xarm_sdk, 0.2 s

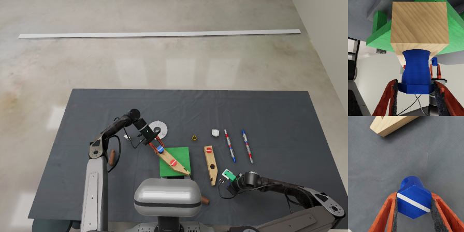R 250 -321 96, 12 12 -99, 70 -71 -1, 32. L 442 68 173, -57 -58 -59, 71 -71 1, 36. Camera 52 -24 1212, 50 1 -87, -1 -100 -2
right.set_servo_cartesian([250.5, -320.6, 95.9, -179.6, -9.6, 44.3])
right.set_gripper_position(274)
left.set_servo_cartesian([441.9, 68.1, 172.9, 179.2, 54.0, 44.4])
left.set_gripper_position(314)

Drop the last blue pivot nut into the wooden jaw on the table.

right.set_servo_cartesian([261.4, -312.9, 107.9, -180.0, -10.0, 44.0])
right.set_gripper_position(0)
left.set_servo_cartesian([442.0, 68.3, 173.1, 179.2, 54.0, 44.5])
left.set_gripper_position(0)
